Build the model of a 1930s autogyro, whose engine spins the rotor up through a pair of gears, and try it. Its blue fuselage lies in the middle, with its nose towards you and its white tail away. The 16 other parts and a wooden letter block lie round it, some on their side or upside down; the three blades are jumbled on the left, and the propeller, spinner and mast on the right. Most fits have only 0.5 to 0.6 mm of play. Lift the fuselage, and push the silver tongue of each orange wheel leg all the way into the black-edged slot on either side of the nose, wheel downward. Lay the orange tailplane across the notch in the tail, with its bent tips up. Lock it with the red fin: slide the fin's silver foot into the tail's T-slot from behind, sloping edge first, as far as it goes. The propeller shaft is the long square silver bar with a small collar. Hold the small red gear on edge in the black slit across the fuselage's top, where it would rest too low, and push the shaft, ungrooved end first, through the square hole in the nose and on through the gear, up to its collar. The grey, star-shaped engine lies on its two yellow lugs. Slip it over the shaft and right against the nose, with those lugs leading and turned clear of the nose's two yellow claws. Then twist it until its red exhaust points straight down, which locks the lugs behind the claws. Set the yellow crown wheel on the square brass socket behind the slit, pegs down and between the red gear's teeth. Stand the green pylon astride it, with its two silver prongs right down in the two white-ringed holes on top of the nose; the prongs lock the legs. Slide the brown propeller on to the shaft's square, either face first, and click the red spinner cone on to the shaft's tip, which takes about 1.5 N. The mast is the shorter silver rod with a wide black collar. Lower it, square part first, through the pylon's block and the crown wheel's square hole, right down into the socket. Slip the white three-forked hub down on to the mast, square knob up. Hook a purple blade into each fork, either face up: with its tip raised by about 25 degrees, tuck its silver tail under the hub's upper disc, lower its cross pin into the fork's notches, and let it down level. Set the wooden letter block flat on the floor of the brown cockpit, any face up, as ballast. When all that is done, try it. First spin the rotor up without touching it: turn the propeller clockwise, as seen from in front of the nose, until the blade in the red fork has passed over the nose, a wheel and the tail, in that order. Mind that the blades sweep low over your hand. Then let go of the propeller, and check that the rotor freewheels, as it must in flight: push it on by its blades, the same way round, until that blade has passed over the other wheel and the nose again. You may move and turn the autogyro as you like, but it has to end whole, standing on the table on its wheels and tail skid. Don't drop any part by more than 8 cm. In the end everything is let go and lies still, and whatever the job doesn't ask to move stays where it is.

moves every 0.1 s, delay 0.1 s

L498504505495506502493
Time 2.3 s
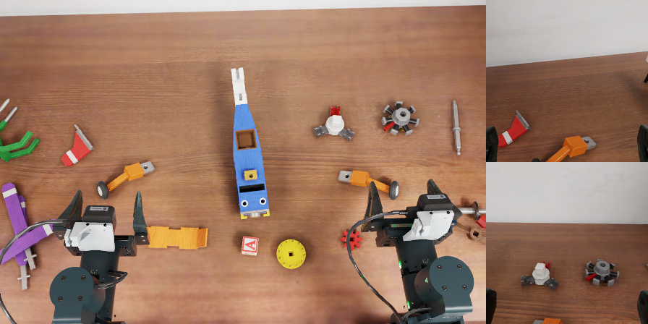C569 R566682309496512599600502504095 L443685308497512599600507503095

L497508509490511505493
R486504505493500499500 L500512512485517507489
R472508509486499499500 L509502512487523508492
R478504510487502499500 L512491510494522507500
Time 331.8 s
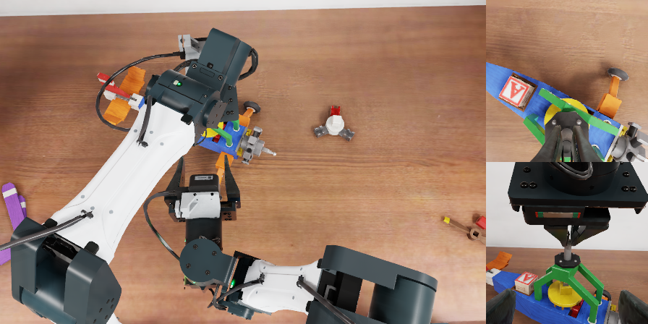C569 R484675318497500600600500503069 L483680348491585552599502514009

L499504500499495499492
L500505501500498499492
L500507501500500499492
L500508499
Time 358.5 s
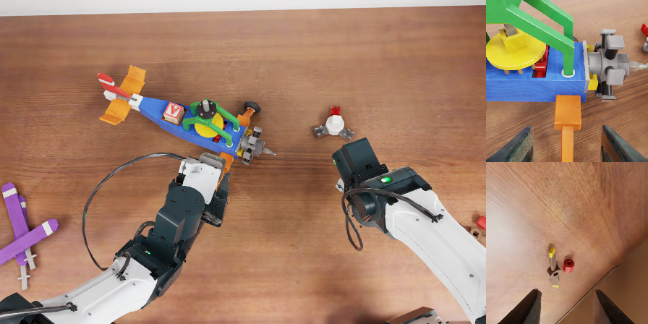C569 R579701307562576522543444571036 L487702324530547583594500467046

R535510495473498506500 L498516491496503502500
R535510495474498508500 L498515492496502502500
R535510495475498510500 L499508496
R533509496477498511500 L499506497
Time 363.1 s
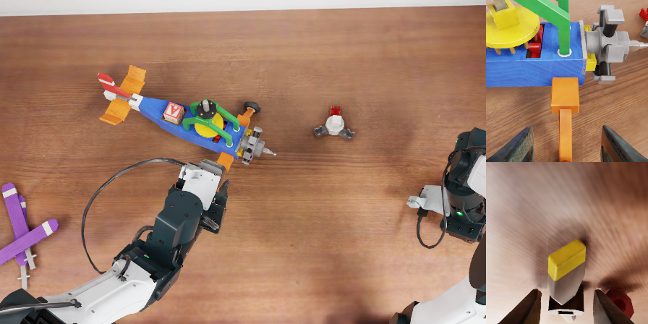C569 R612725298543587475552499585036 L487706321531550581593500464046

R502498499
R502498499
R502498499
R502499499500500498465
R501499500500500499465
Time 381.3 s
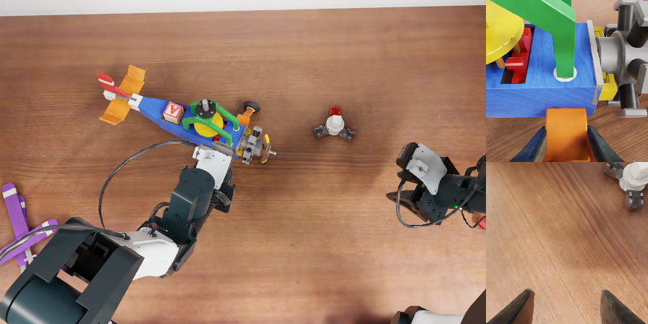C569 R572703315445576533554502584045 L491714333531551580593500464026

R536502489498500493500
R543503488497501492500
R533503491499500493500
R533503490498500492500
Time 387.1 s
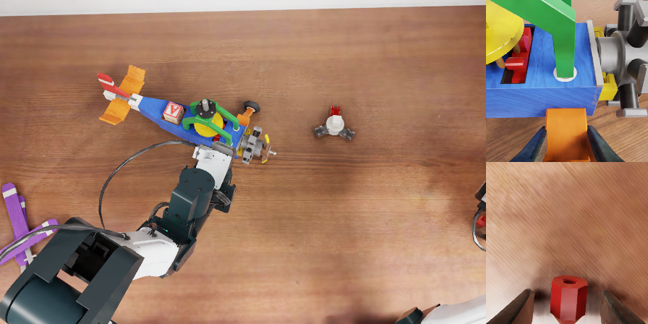C569 R620725302474594522568501574023 L491714333531551580593500464026

R499500501500500501477
R500499501500500500482
R500499502501500500482
R500499501501500500482
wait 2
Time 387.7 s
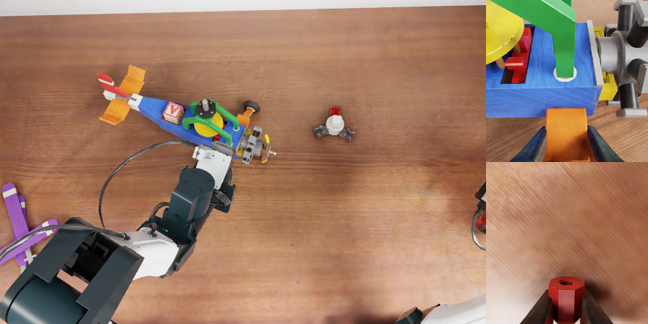C569 R620725302474594522568502573019 L491714333531551580593500464026

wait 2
R500493500
R500486500
R495480503
R492474507501499498490
R482474512502497497490
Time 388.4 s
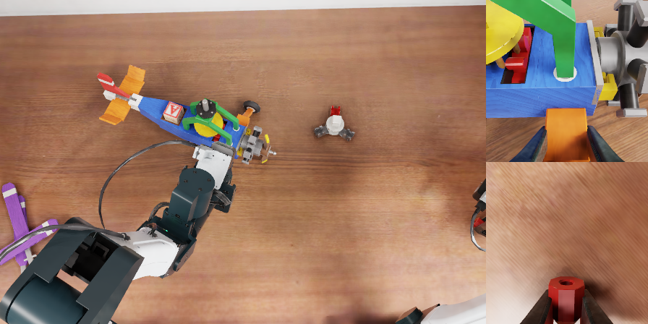C569 R617724302471593520568505574019 L491714333531551580593500464026

R473478515501497497490
R464484514500497499490
R472490506
R473491505499500500490
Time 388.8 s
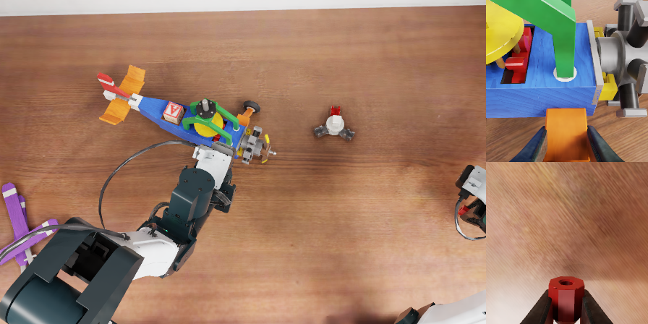C569 R608719307471594518562504578019 L491714333531551580593500464026

R469490507499499500490
R462488510499498499490
R474490507
R475490507500501499490
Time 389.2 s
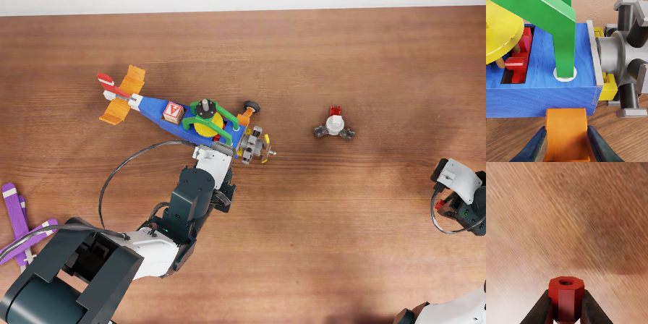C569 R596718309468594515558507581019 L491714333531551580593500464026

R470491508500500500490
R462490510499498500490
R474491507
R475491508500501500490
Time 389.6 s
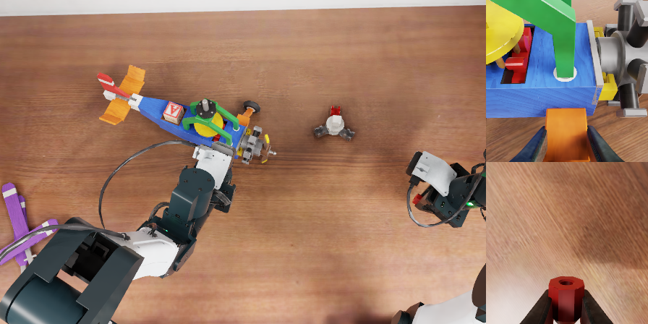C569 R585717312467594511555510583019 L491714333531551580593500464026

R470490509500500500490
R462489511500499500490
R474490508
R475489510502501500490
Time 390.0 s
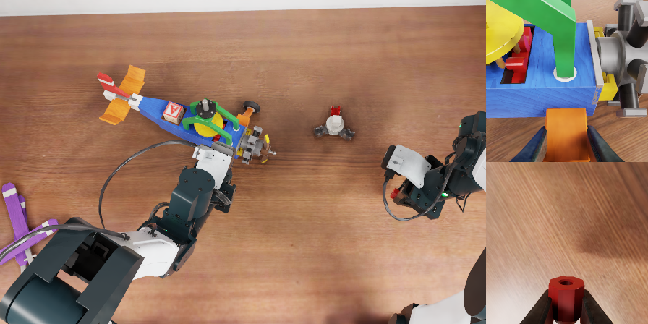C569 R573715314466594506551513585019 L491714333531551580593500464026

R471489512502500500490
R463488514502498500490
R475488514
R476486517503501501490
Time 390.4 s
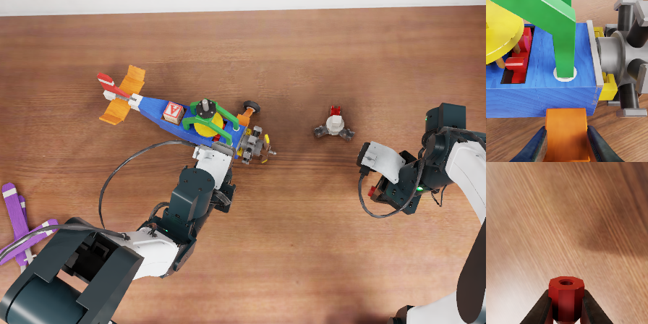C569 R563715315465594503547515587019 L491714333531551580593500464026

R472485519503500501490
R463486521502499501490
R473490516
R474492514500501501490
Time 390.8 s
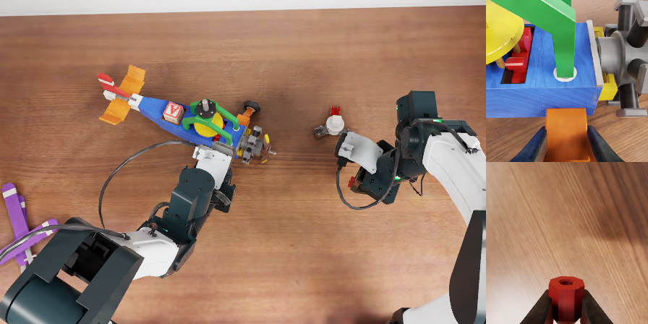C569 R551712319464593502544515589019 L491714333531551580593500464026

R470492516500500501490
R462490518500498501490
R473492514
R473492513499500501490
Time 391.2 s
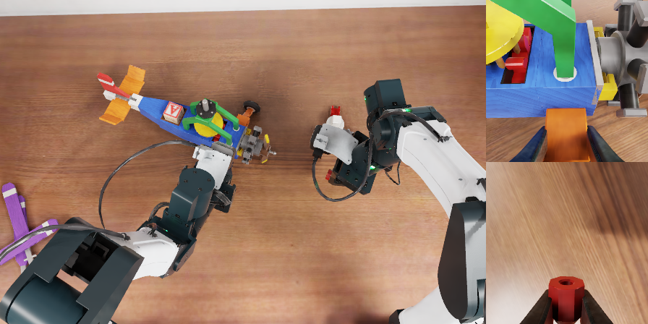C569 R542711323464593500541516590019 L491714333531551580593500464026

R471491514499499501490
R468491514
R471492513500499502490
R477493511
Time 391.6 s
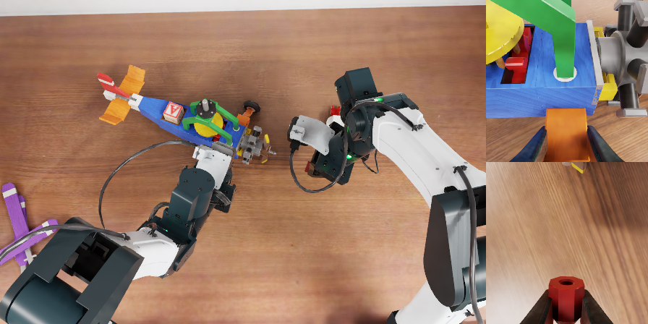C569 R532709326463593498537517591019 L491714333531551580593500464026

R481494510499501501490
R484494509
R487494509
R489495508
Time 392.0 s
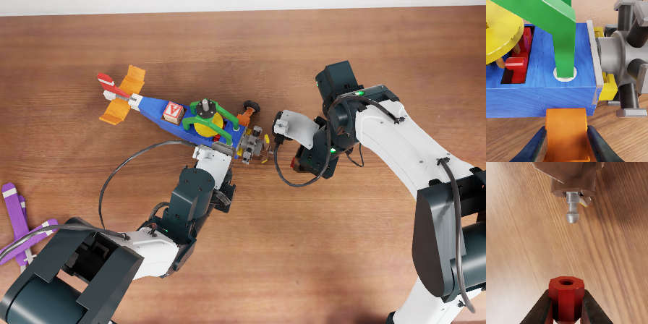C569 R526709328462592497537518591019 L491714333531551580593500464026

R491495508
R491496507
R491496508
R491496508
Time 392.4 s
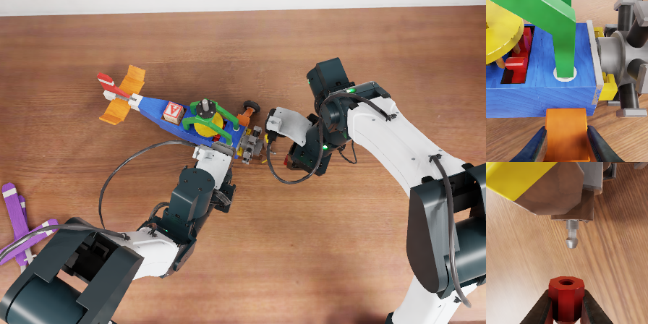C569 R523709329462592497537519591019 L491714333531551580593500464026

R494495507
R497496506
R499496505
R500496505
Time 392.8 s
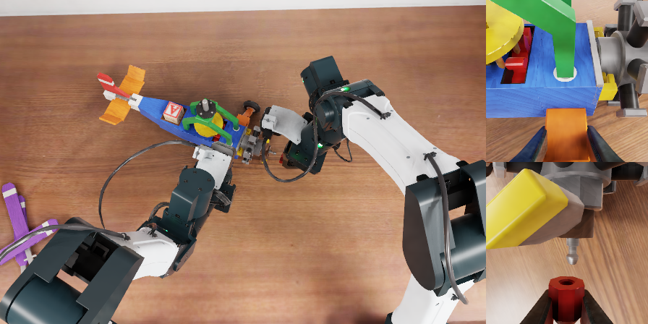C569 R521709330462592497537519591019 L491714333531551580593500464026

R500496505
R499496505
R500497504
R500499502
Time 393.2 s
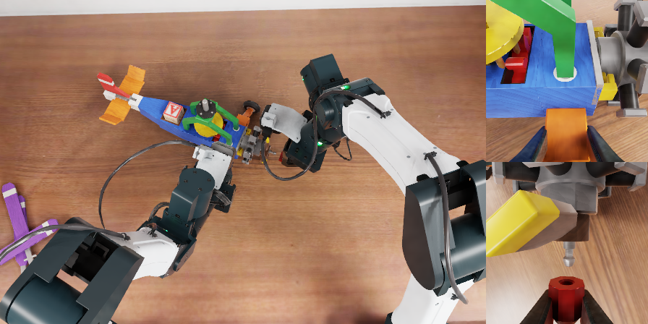C569 R521708331461592498537518591019 L491714333531551580593500464026

hold
hold
R501500500498499499490
R501500498497499498490
hold
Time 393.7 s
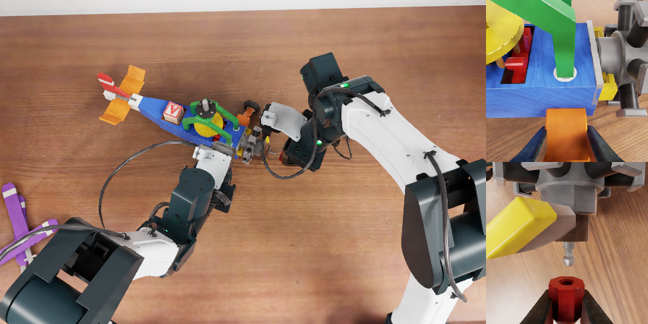C569 R521707331462592495538520590019 L491714333531551580593500464026

hold
hold
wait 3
R497500501
R494500503500499501490
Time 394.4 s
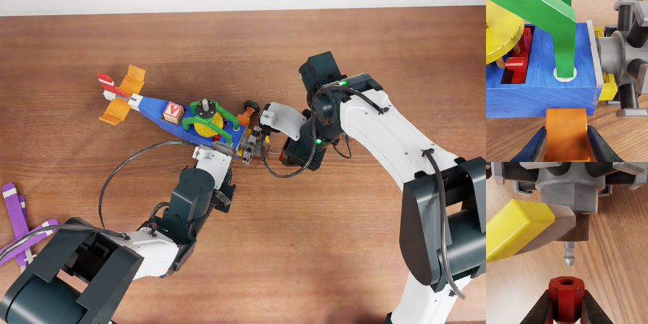C569 R521707331463593495538520590019 L491714333531551580593500464026

R495500502
R498500501
hold
hold
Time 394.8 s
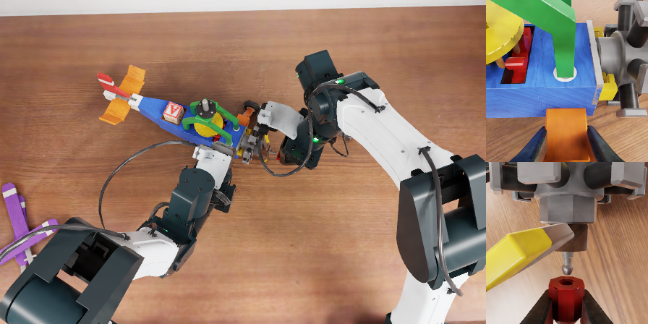C569 R520708331463593495537520591019 L491714333531551580593500464026

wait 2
R497500500
R496500501
R496500500
R497499500
R498499499
R498499500
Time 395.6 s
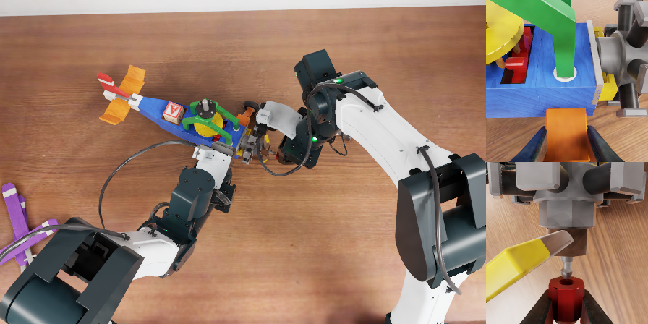C569 R519708332463593495537520591019 L491714333531551580593500464026

R496499500
R495499501
R493500501
R492500502
R492499502
R492498503
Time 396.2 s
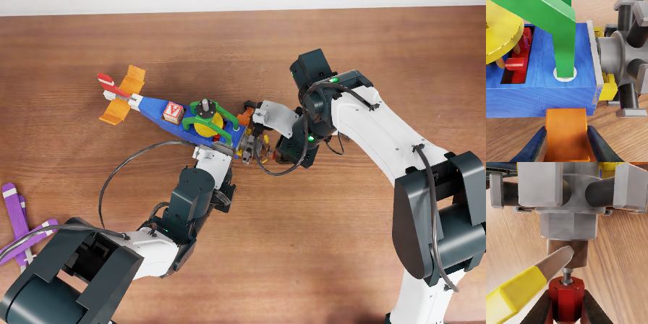C569 R517708332463593494536520591019 L491714333531551580593500464026

R494498502
R496498501
R496498501
R496498501
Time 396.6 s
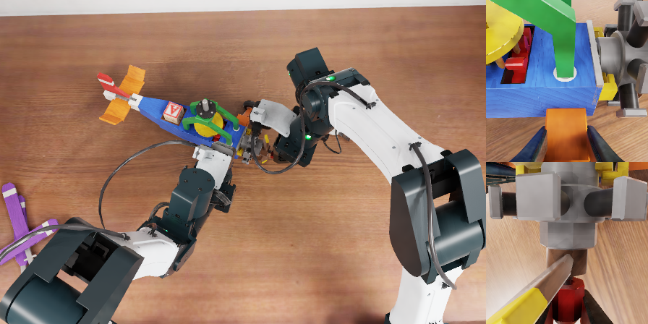C569 R517708332463593494537521591019 L491714333531551580593500464026

R494498501
R493498502
R493498502
R495498501
R497499500
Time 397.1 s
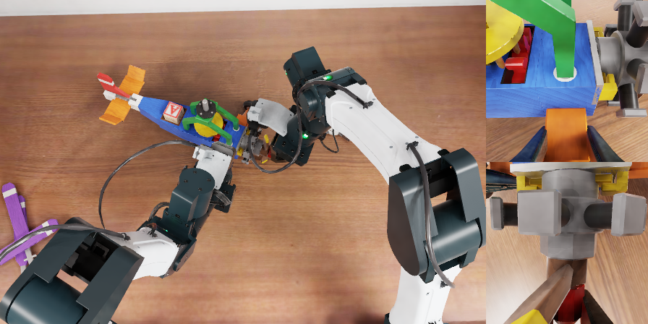C569 R516708333463593494537521591019 L491714333531551580593500464026

R498499500
R496499501
R494499502
R495499501
R496498501
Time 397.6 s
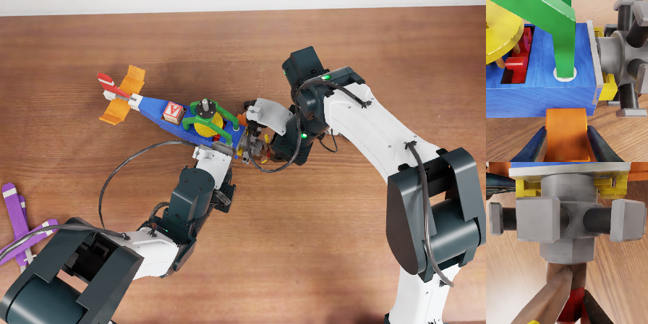C569 R515708333463593494537521591019 L491714333531551580593500464026

R496498501
R496498501
R497498500
R499498500
R501498499
R502498498
R502499498
R502499498
R502498498
R502498498
R502499498
R502498498
R502499498
R502498498
R502498498
R502498499
